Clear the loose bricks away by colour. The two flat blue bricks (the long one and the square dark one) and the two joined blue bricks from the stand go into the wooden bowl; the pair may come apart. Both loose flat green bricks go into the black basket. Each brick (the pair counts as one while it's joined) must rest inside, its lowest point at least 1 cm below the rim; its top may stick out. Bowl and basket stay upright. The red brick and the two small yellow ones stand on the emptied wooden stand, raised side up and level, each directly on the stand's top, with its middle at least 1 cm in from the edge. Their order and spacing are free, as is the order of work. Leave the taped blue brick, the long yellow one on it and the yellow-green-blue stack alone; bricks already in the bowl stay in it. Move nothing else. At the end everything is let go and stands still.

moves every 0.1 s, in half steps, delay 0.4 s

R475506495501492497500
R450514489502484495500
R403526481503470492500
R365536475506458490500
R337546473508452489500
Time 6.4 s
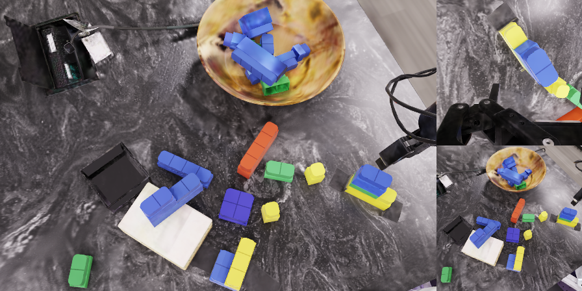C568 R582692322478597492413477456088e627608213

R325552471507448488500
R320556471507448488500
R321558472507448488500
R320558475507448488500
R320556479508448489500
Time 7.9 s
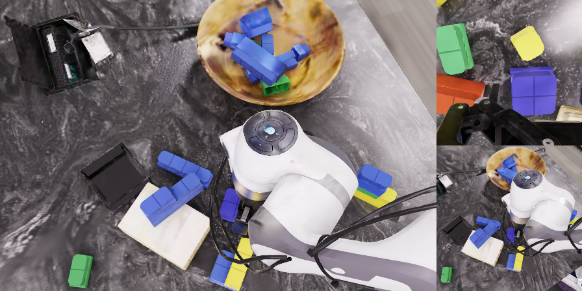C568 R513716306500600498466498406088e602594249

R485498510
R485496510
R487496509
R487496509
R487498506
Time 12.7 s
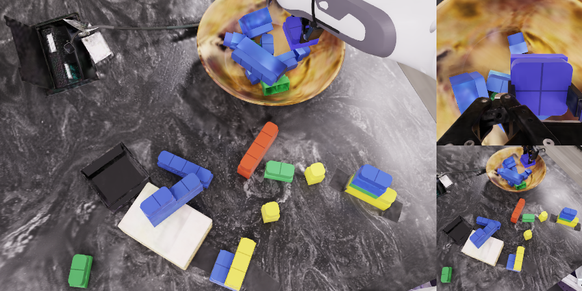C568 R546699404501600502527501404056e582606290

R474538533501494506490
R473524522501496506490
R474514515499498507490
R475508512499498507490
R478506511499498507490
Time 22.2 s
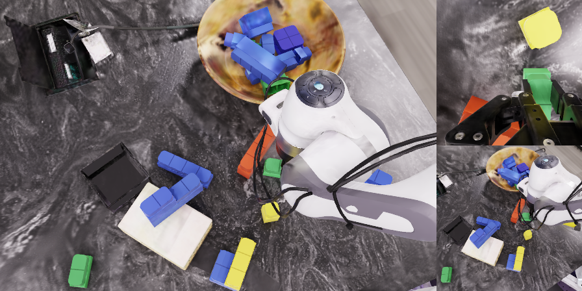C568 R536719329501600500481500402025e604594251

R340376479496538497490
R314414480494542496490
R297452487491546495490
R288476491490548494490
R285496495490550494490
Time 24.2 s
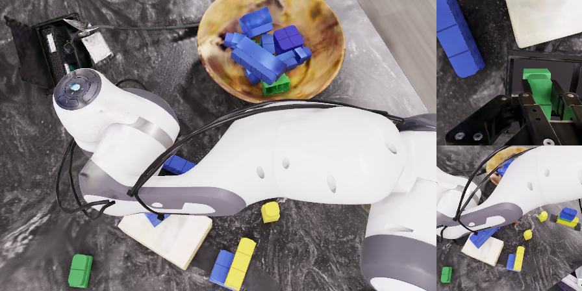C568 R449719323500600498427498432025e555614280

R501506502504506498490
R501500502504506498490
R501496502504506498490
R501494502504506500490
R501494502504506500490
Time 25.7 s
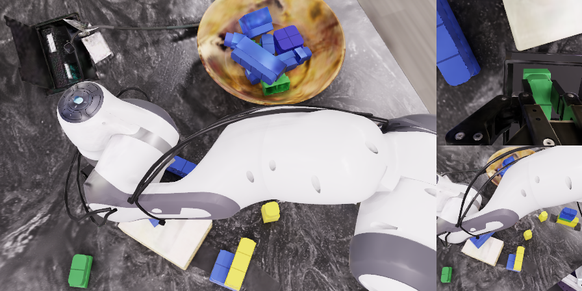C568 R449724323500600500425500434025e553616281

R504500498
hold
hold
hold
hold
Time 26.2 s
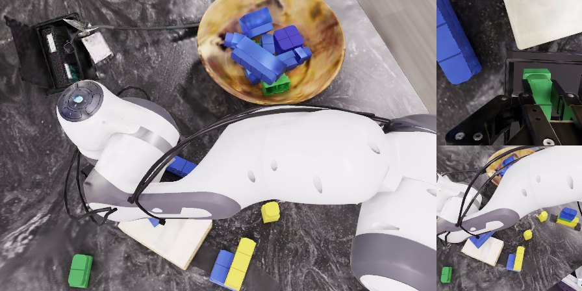C568 R449724324500600500425500434025e553616281

hold
R500498500500500500514
R500498500500500500507
R500498500500500500507
hold
R498476496
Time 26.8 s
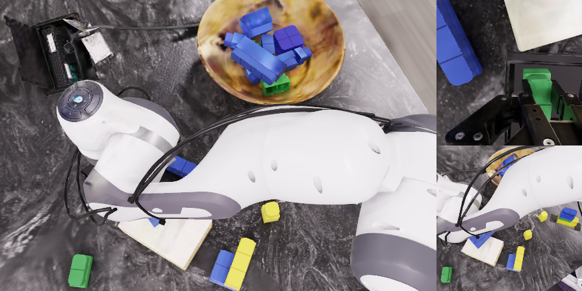C568 R450724323501600500425500434025e553616280

R496454493500498500500
R484424468498486501500
R473402444499474503500
R454416398499454503540
R439438363498440501540
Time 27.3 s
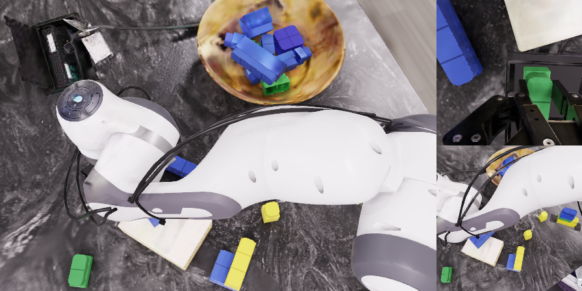C568 R450721323501600500426501433032e554615279

R433480341498430501540
R427512338498426501540
R432536357498430501535
R436548380497438499527
R440550411496450502518
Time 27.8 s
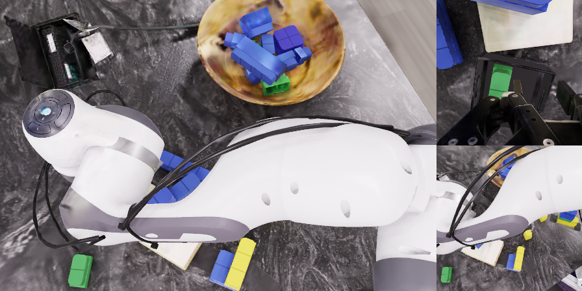C568 R443707305500600500445501417052e555612274

R442548433496458502510
R448542454496468504500
R452536466496474504500
R457532477496480504500
R461530484496486506500
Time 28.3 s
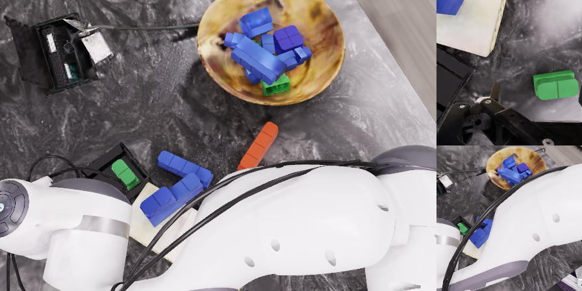C568 R435713279502600501480502402087e550615269

R464524491496490506500
R466518494496492506500
R468512498496494506500
R468510498496496506500
R470510499496496506500
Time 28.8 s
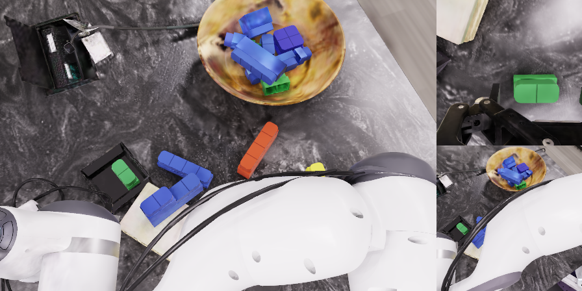C568 R433717274503600501488501401087e547617268

R472510498496496506500
R475512499498496505500
R482510500
R491504500
hold
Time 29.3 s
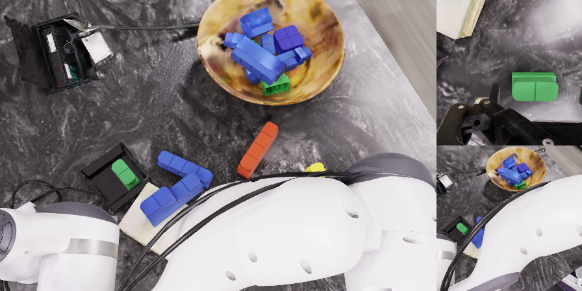C568 R431717274502600501490501401087e546618269

R501496502
R504494503
R505496502
R504498500
R506498499
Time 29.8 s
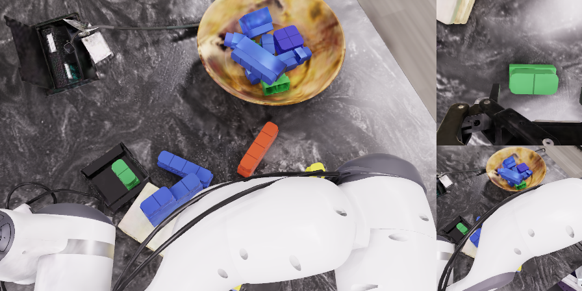C568 R429719274500600500491500400087e544620269

R506498499
R506500499
R506500499
R506500499
R504516500
R504534500
R503542501
R500548500
R497544504
R496538504
R496528504500504500460
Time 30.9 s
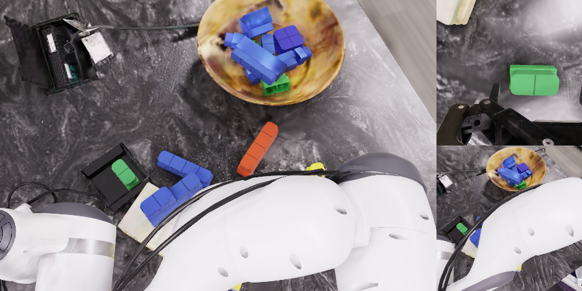C568 R429721274501600500492500400087e544620270

R494520505500504500460
R494514505501504502460
R494510505501504502460
R494510505501504502460
R494510505501504502460
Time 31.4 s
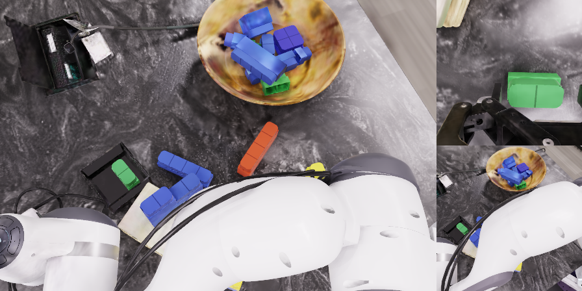C568 R430726273501600499492499400075e543621270

R497484513501500502460
R500458518500496500460
R512422556500476500490
R523388591500456500490
R541366627499440498490
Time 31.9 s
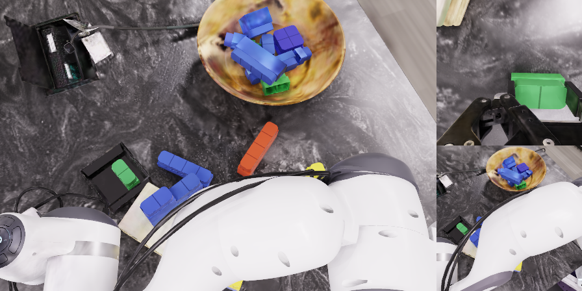C568 R429726274500600500492500400057e544621271

R550358642498430496490
R553374643496424496490
R552390637494422496490
R543436615491428495490
R535474594491436495490
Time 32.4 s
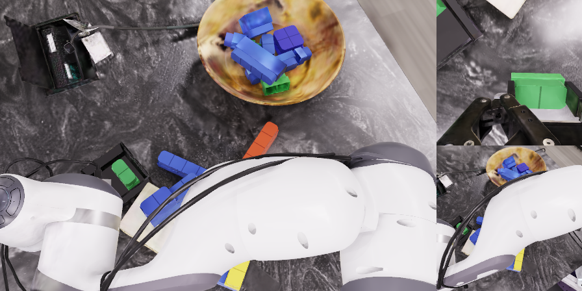C568 R433709296499600503520503402057e549618275

R524536557491450495490
R512584530492464497490
R500608504492476497490
R495614494494484501490
R496592493496490502490
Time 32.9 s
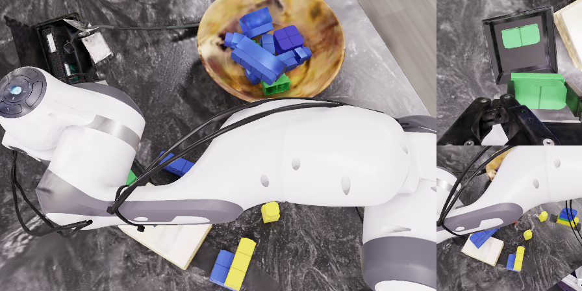C568 R440700319500600503554503416057e553617281

R497568495498492501490
R499542498
R500526500
R498518501
R499514503
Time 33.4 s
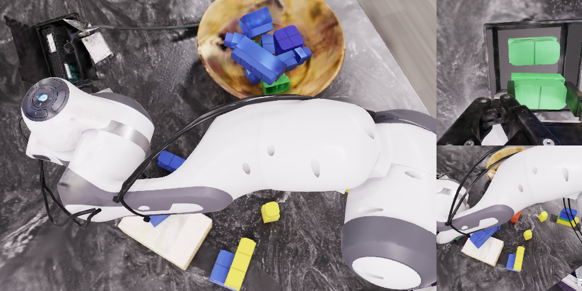C568 R441720320501600499561499421057e551621285

R499508503
hold
hold
hold
hold
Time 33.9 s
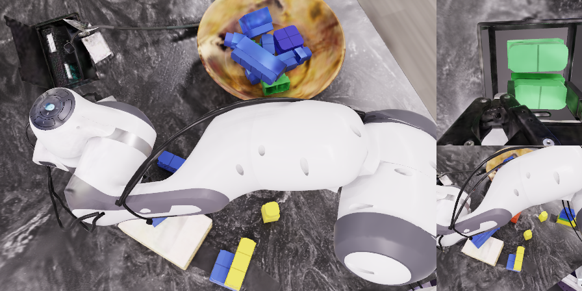C568 R441724320501600499561499421057e550623286

hold
hold
hold
hold
R501498497500502500514
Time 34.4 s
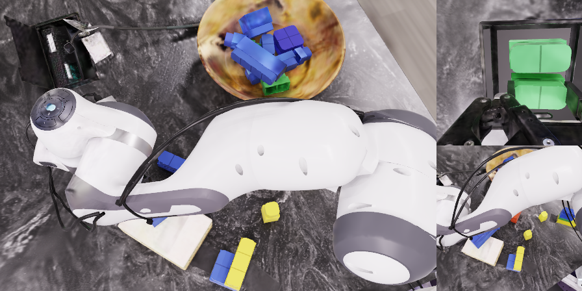C568 R440725320501600499562499422057e550623286

R501498497500502500507
R501498497500502500507
hold
R505474497
R509450496
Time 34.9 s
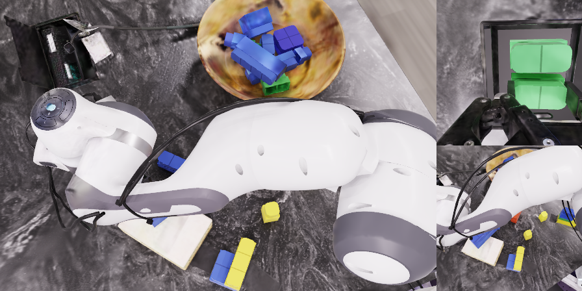C568 R440725320501600499563499422063e550623286

R526404494
R547366490
R576340482496500497500
R599328475
R623334468496496497500
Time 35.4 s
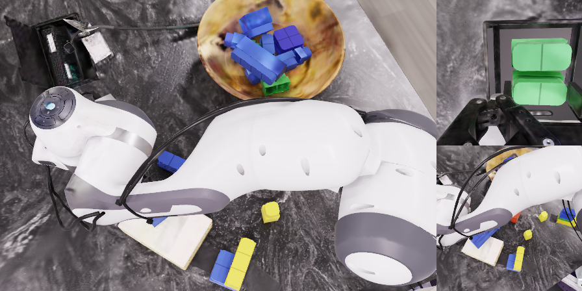C568 R440718321499600501562501422064e553619284

R639346465496496497500
R650374461496494496500
R659398460496494496500
R650452460496496496500
R637496461
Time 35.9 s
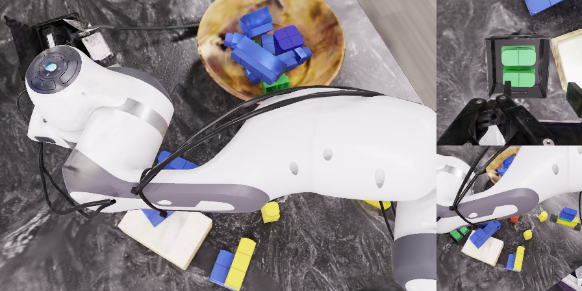C568 R453691320498600501562502422064e565608276

R610550466498496496500
R582586473
R551594481
R530588485
R515564490
